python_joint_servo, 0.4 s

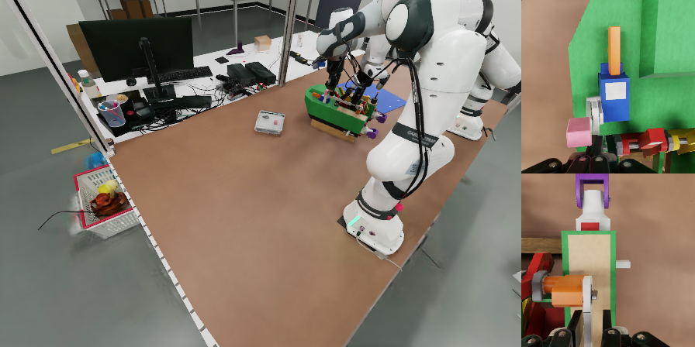R joints 34 58 52 -58 -42 99 -117, 369 145 190, -1 -1 -100, -25 97 -1, 22. L joints -22 13 -12 -111 -11 123 -39, 488 172 214, -10 -17 -98, 23 -96 14, 0. Camera -50 1170 752, 47 -48 -74, -66 -75 7
right.servo_j([0.596, 1.010, 0.903, -1.008, -0.737, 1.721, -2.049])
right.gripper.move(0.022)
left.servo_j([-0.387, 0.230, -0.201, -1.933, -0.187, 2.143, -0.682])
left.gripper.move(0.000)

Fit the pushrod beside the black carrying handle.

right.servo_j([0.596, 1.008, 0.900, -0.986, -0.740, 1.716, -2.058])
left.servo_j([-0.387, 0.235, -0.201, -1.936, -0.186, 2.147, -0.681])
